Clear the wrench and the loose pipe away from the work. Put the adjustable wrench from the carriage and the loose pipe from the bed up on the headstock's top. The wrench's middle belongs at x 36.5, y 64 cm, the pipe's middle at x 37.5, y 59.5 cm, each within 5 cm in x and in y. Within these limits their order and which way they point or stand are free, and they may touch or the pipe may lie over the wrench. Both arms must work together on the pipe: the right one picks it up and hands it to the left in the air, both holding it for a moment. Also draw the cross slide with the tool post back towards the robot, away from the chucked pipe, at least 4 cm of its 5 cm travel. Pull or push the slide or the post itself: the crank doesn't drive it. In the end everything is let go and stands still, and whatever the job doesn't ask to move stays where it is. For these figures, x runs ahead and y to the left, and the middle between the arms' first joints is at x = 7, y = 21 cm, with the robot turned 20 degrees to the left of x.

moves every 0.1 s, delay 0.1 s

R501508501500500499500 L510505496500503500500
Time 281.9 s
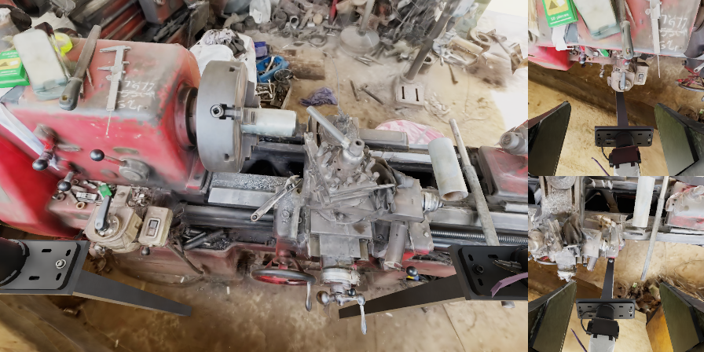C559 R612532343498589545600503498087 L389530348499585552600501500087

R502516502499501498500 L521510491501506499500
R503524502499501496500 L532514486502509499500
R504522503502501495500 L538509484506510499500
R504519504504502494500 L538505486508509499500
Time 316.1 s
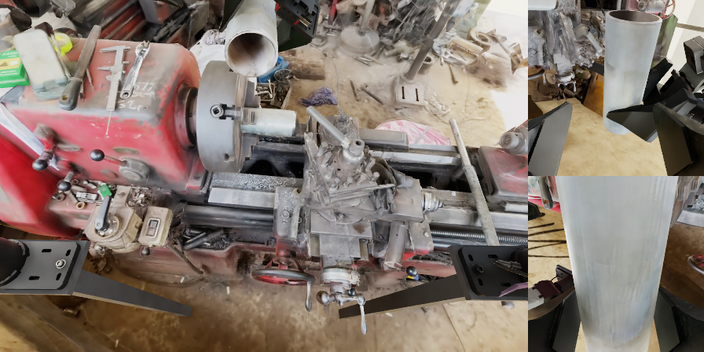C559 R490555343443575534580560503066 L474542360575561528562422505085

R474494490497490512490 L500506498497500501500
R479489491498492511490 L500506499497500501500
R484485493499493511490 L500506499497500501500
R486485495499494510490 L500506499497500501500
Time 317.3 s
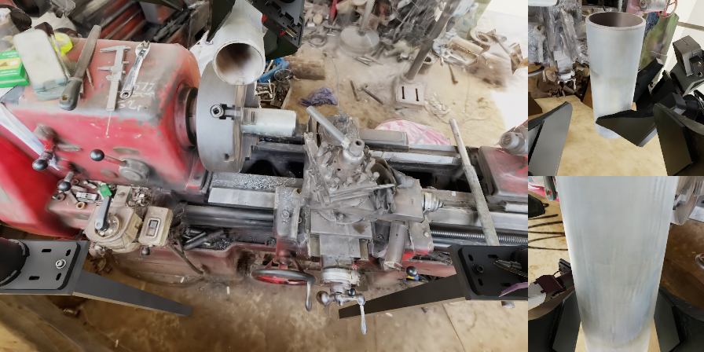C559 R484557342438573530577563505066 L474544359574562526562422506085

R490489495499495507490
R491490494498495507490
R491490494498495507490
R491489494499495508490 L510511497
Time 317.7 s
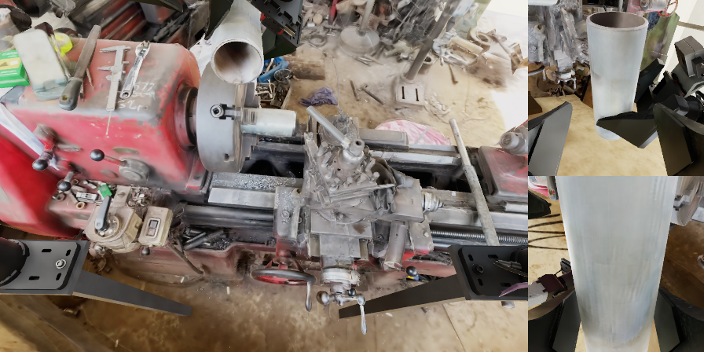C559 R484557342438572529577564505066 L474544359574562526563422506085

R491489494499495509490 L520522495501498500500
R491489495499495509490 L519523496
R492486494499495510490 L519524501503497500500
R492482494499494511490 L519515510506496499500
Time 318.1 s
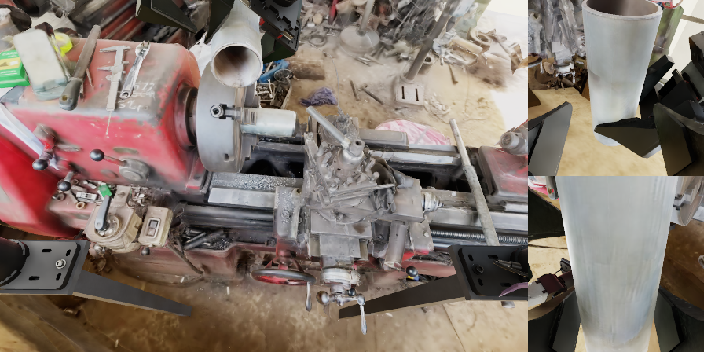C559 R484558341437572529576564505066 L479550355574564521563423509085

R492480494500494512490 L522517512507495499500
R493477493500494513490 L526521510506496500500
R494475494500494514490 L524525511505496500500
R494470495501495515490 L526522508504498499500
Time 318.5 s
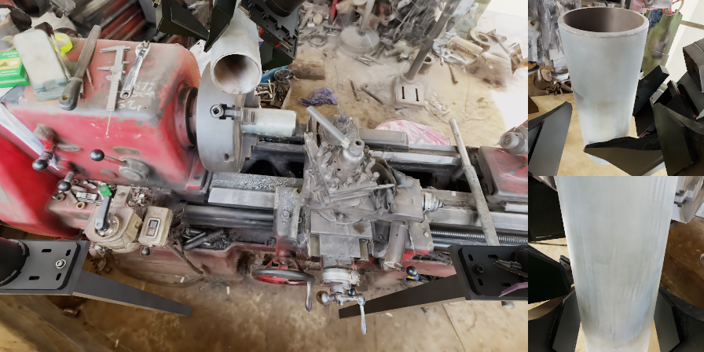C559 R483561340436572527576565505066 L484553356574563524563423509085

R492464495503494516490 L522512505505499498500
R490458494504493517490 L520505503506500497500
R486453492505492519490 L518502500506501497500
R485452491505492519490 L517501498505502496500
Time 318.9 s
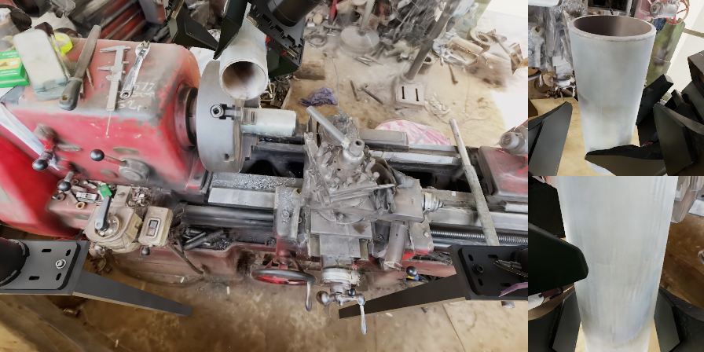C559 R486565342438574526577564501066 L487560358571565527565425512085

R485453490505492518490 L516502497505503497500
R485454490505491518490 L514503497504503497460
R485454489505491517490 L514504496504503498460
R485455489505491517490 L513502496503503497460
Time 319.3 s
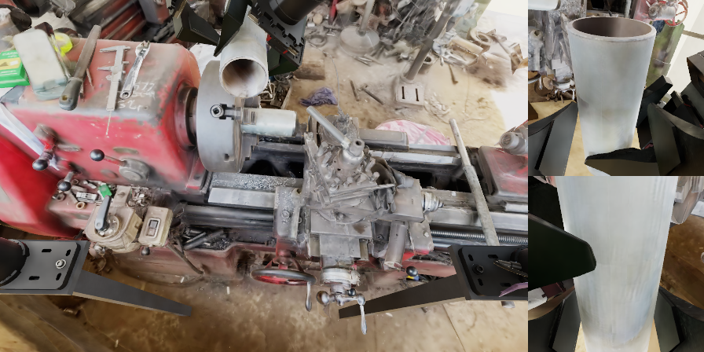C559 R486564342437573527575566501066 L488559359571564528564424511073

R483454488505491517490 L514498496504503496460
R483455488505491517490 L514498496504503496460
R483454488505491517490 L514498496504504496460
R485460490505492515490 L515495496504504495490
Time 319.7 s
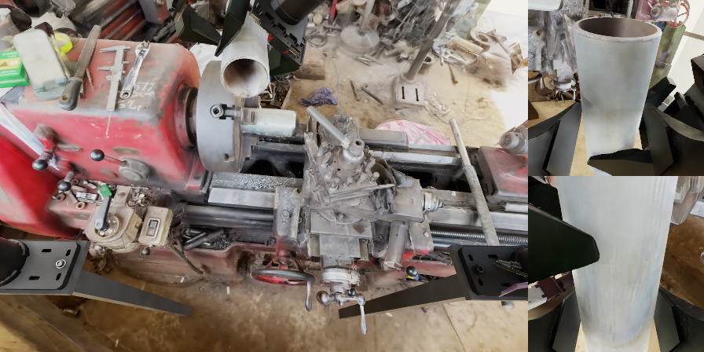C559 R486564343437573527575566500066 L488560359570565528565425511065

R486465491505493514490 L515493496505504494490
R487468492505494513490 L516491497505504494490
R487468492505494513490 L516491497505504494490
R488470492505495512490 L516489497506504493490
R489472493505496511490 L517487497506504493490
R490474494505496510490 L517485497506504492490
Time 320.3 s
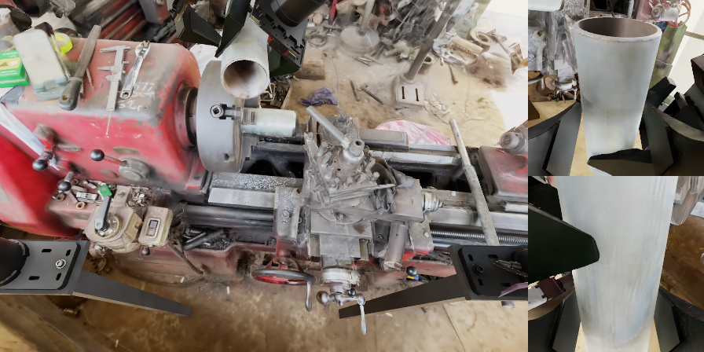C559 R486565343436572527575566500066 L488561359570566528566425511065

R491477494504497509490 L517484497506504491490
R491479495504497509490 L518483497507504491490
R491479494504497509490 L518483497506504491490
R491478494504497509490 L518482497506504491490
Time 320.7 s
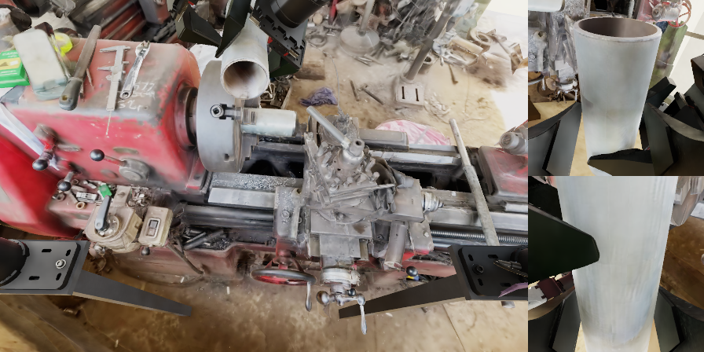C559 R486565343436572528575566500066 L488561359570566529566425510065

R491478494504497508490 L518482497506504491490
R491478494503497508490 L518482497506504491490
R492478494503497508490 L517482497506504491490
R491478494503497508490 L517482497506504491490
R491478494503497508490 L517482497506504491490
R491477494503497509490 L518482497506504491490
R491477494503496509490 L511489499503504494523
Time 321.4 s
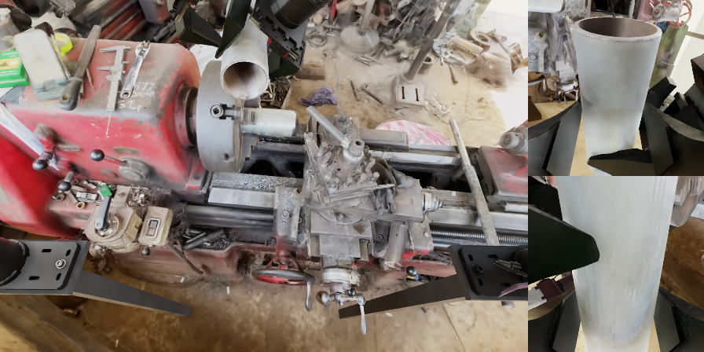C559 R486565343436572528575566500066 L488561359570566529566425510065

R491478493503496509490 L504495501501504497523
R491477493503496509490 L503496501500504497521
R492477494503497508490 L507501502501504498500
R492476495503497509490 L510503501501504497500
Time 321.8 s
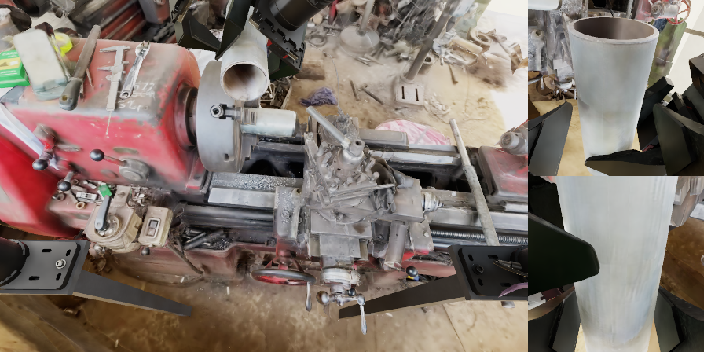C559 R486566343437572529575566501066 L489561359571565527565425510084

R492476495503496509490 L512505501502504497500
R492476495503496509490 L511503501503503498500
R492475495503496509490 L512502502504503497500
R492475495503496509490 L513501502504503497500
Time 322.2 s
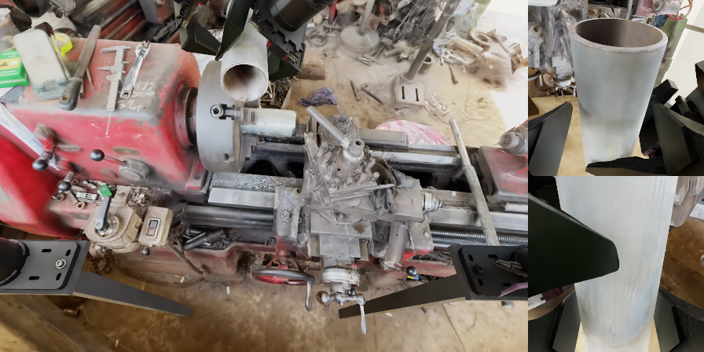C559 R486566343437572529575566500066 L490563359572565524565425511084

R492475496503496509490 L515503501505504497500
R492475495503496509490 L516504501505504497500
R492475495503496509490 L516503500505504497500
R491475495503496509490 L515501500505504497500
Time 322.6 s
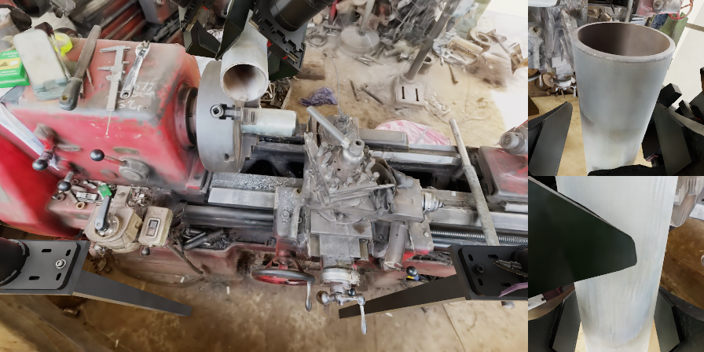C559 R486566343437572529575566500066 L491565359572565523565425511084

R491475495503496509490 L514499499505504497500
R492475495503496509490 L511497499505503497500
R493476496503496509490 L509494501505503496500
R493476497503496509490 L508494501506502496500
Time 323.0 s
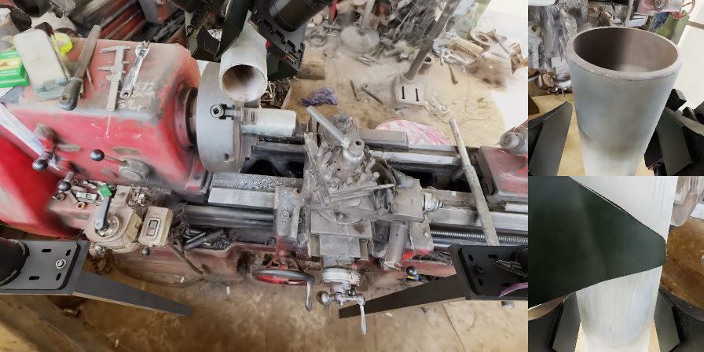C559 R486566342437572529575566500066 L493567358572565522565425510084

R493476497503496509490 L508494501506502497500
R493476496503496509490 L508494501506502497500
R494476496503496508490 L508494501505503497500
R494477496503496508490 L508494501505503497500
R494477496503496508490 L508494501505503497500
R494477496503496508490 L508494501505502497500
R494477496503496508490 L508494501505502497500
R494477496503496508490 L507494501505502497460
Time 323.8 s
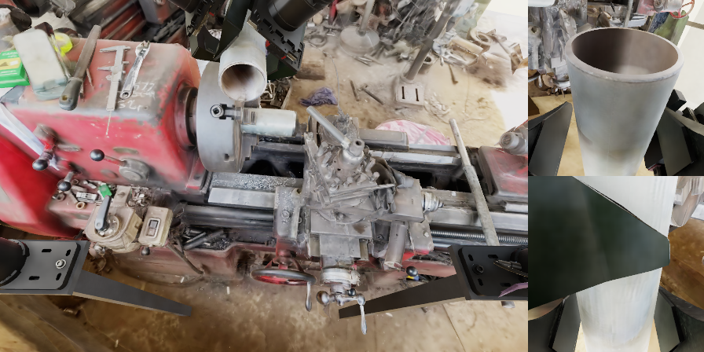C559 R486565342437572529575566500066 L494567359572565523565424510084

R494477496503496508490 L507494501505502497460
R494477496503496508490 L504495502504502498460
R494477496503496508490 L503495502504501497460
R494477496503496508490 L503495503504501497460
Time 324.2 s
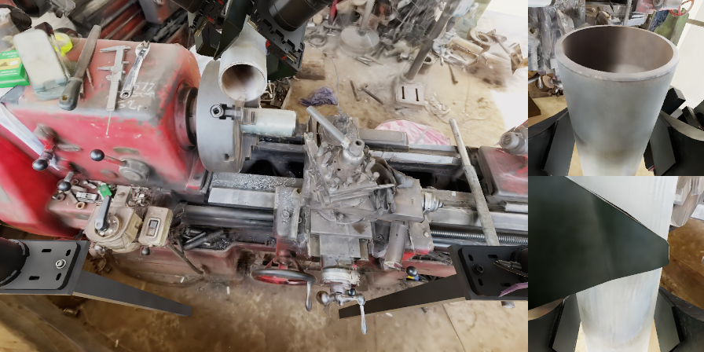C559 R486565342437572529575566500066 L495567358573564522564424508067

R493478497502496508490 L503495503503501497460
R493478498502496508490 L502496504503500498490
R492479498502497508490 L502496504504500498490
R492479498503497508490 L502496504504500498490
R492479498503497508490 L502496504504500498490
R492479498502497507490 L502496505504500498490
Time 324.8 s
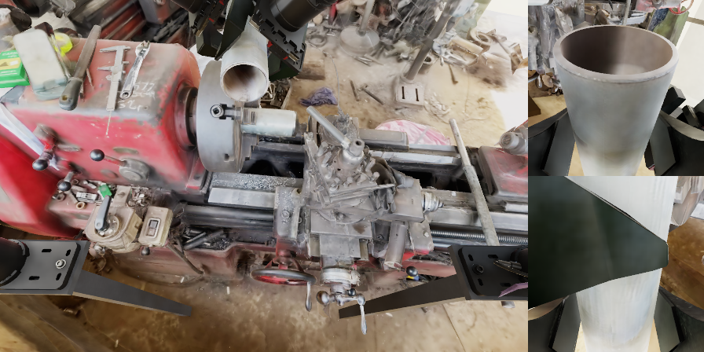C559 R486565342436571529575566501066 L495566358574564522564424508067

R491479499502497507490 L501496505504500498490
R491479499503497507490 L501496505503500498490
R491479499503497507490 L501496505503500498490
R491479499502497507490 L501496505503500498490
R491479499502497507490 L501496505503500498490
R491479499503497507490 L501496505503500498490
R491479499503497507490 L501496505503500498490
R491479499503497507490 L501496505503500498490
R491479499502497507490 L501496505503500498490
R491479499502497507490 L501496504503500498490
R491479499502497507490 L501497504503500498490
